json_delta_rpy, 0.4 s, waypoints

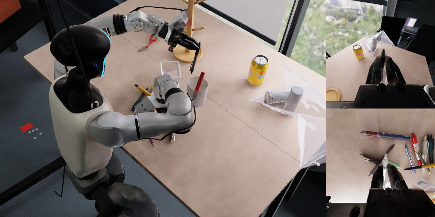R 243 -40 63, -1 3 -100, 10 99 3, 10. L 418 10 258, 54 -79 -28, -81 -58 8, 9. Camera -222 -687 1069, 37 52 -77, 81 -58 0

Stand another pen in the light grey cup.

{"right": {"position": {"x": 7.3, "y": -5.2, "z": 45.9}, "rotation": {"roll": 8.5, "pitch": 6.9, "yaw": -14.3}, "grip": 0.00}, "left": {"position": {"x": 7.0, "y": -22.2, "z": -42.7}, "rotation": {"roll": -1.7, "pitch": -0.7, "yaw": 0.9}, "grip": 0.05}}
